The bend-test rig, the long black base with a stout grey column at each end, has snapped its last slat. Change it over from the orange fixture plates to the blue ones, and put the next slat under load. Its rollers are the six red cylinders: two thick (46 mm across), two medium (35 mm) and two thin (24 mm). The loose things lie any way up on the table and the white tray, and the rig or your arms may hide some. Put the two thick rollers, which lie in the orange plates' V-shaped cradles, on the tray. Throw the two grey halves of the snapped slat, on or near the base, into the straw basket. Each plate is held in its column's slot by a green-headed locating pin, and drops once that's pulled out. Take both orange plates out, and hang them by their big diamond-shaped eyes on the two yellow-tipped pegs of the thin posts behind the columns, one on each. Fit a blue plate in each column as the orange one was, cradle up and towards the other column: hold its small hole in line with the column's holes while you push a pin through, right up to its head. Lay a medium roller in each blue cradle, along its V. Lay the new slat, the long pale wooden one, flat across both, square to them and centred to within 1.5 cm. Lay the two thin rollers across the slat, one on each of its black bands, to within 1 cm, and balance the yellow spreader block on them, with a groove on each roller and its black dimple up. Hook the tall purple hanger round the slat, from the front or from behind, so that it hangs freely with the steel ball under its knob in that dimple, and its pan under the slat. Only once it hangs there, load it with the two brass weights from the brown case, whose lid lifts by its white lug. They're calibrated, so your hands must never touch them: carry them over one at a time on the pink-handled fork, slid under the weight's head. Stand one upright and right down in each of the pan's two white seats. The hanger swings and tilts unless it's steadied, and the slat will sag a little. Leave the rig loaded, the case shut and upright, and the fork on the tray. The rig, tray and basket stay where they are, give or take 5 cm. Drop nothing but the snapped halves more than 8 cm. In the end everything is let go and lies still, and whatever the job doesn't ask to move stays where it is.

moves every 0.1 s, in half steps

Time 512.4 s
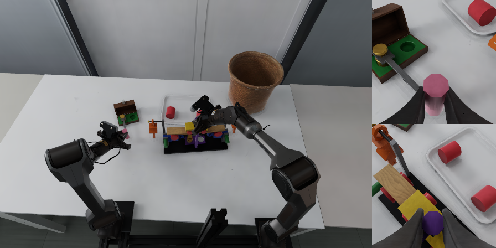C556 R513689382451577541564501576020 L433719385538551577589501455022

L502474504506500500490
L500468504508500502490
L500468502510500503490
L500468502510500503490
L502474502508500502490
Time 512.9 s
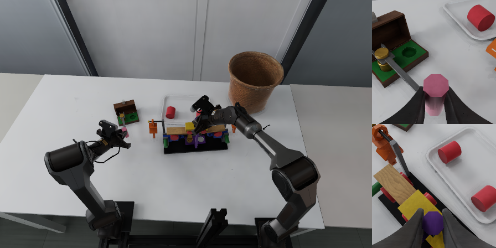C556 R513689382451577541564501576020 L433716385538550578589502455022

L502478502508500502490
L500482502506500502490
L500484502506500502490
L500484502506500502490
L502484502506502502490
L500484502506502502490
L500484502506500500490
L500482502506500500490
L500482502506500500490
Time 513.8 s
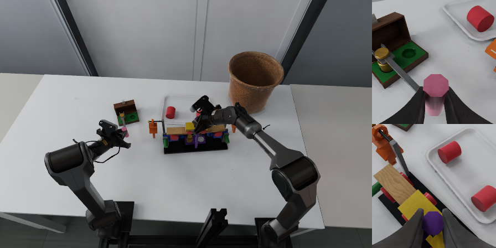C556 R513689382451577541564501576020 L433715385538550578589502455022

L500482502506500502490
L500482502506500502490
L500484502506502502490
L500484502506502502490
L500484502506500500490
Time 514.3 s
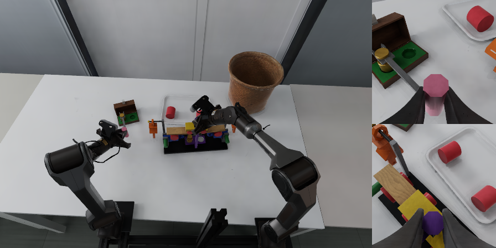C556 R513689382451577541564501576020 L433715385538550578589502455022

L500484504506500500490
L500484504506500500490
L500484504506500500490
L500484504506500500490
L500484504506500500490
L500484502506500500490
L500488502
L500490502
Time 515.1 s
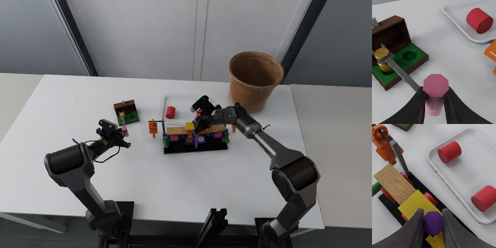C556 R513689382451577541564501576020 L433714385538549578589503455022

L500492502
L500494502
L505478490
L513460475502496500490
L524466467500488498490
L534486462498480498490
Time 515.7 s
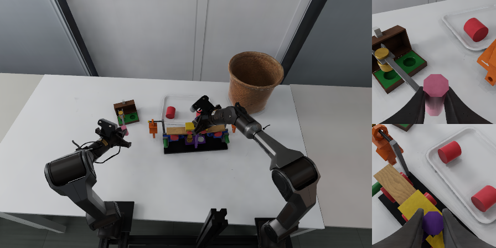C556 R513689382451577541564501576020 L435708382535547581591503459022

L536504468496478498490
L529508474498476500490
L523508479500478502490
L521508481500482502490
L521508479500486502490
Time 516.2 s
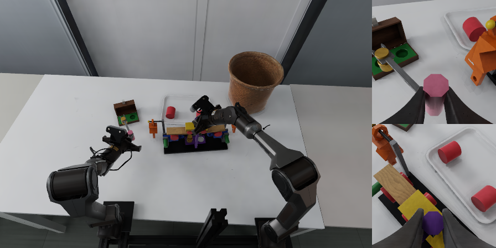C556 R513689382451577541564501576020 L442709376524548584596502472022

L521506479500488502490
L525506477500490502490
L525508477500490502490
L527508473500492502490
L528508470
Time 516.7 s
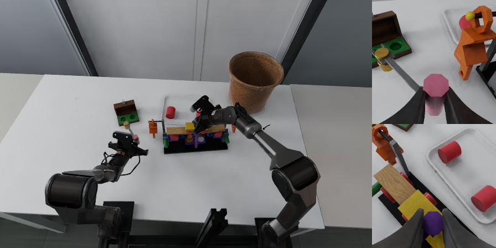C556 R513689382451577541564501576020 L448711371518548586598502478022

L532508468
L534510466
L536508464
L536504464502502502490
L534500464
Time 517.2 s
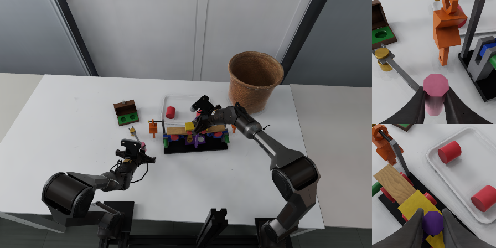C556 R513689382451577541564501576020 L457713364518550585598502478022

L534498464
L532498464
L528498464504500502490
L526498463504502502490
L528498460
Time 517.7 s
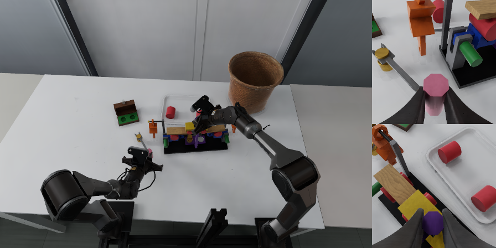C556 R513689382451577541564501576020 L465714355520550585597501477022

L530496454504504504490
L529496450504506504490
L529498444502510504490
L529498440504514506490
L526500434504518506490
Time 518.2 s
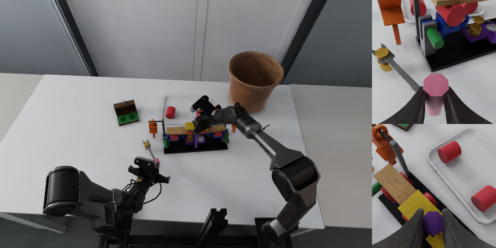C556 R513689382451577541564501576020 L473713343526549583595500469022

L524500433504522506490
L524500431504528506490
L526500430504532506490
L536498434506534506490
L545496437506534504490
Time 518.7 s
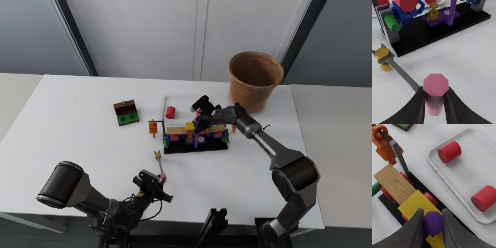C556 R513689382451577541564501576020 L481713328543550575587500450022

L538496456506526504490
L553492473506520504490
L567486486508518504490
L573486488508518506490
L580486494506518506490
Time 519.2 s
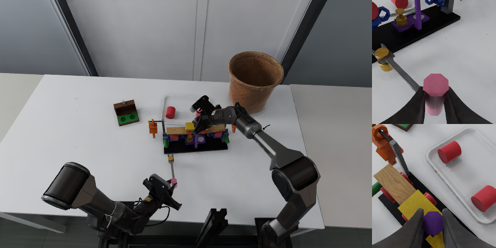C556 R513689382451577541564501576020 L493711323552548571581500441022

L584486499504516506490
L578488504504514506490
L582488503506514506490
L584486505506516506490
L578488504506514504490
